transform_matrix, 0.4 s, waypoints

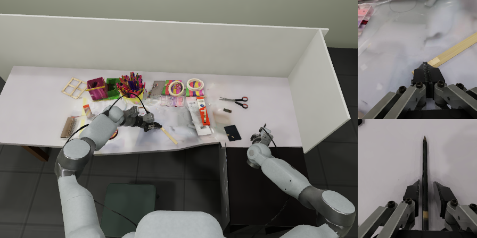R 624 -436 10, 60 -32 -74, -48 -88 0, 23. L 655 103 12, 20 -68 -70, -96 -27 -1, 0. Camera 37 10 1233, 48 0 -88, 4 -100 2
right matrix: 0.644 -0.480 0.596 0.624 -0.355 -0.877 -0.323 -0.436 0.678 -0.004 -0.735 0.010; gripper: 0.023
left matrix: 0.180 -0.964 0.195 0.655 -0.680 -0.266 -0.684 0.103 0.711 -0.010 -0.703 0.012; gripper: 0.000

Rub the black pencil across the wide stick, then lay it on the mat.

right matrix: 0.653 -0.474 0.592 0.621 -0.349 -0.881 -0.320 -0.434 0.673 0.002 -0.740 0.006; gripper: 0.000
left matrix: 0.189 -0.964 0.188 0.651 -0.682 -0.267 -0.680 0.105 0.706 0.000 -0.708 0.006
